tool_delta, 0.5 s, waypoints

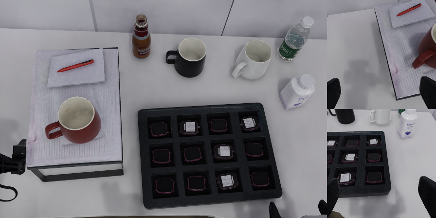R 325 743 114, -2 52 85, 100 -1 3, 100. L -290 661 221, -1 72 69, 99 10 -8, 100. Camera 933, 5 91 41, 100 -6 0

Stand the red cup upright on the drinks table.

L562528522480499514500
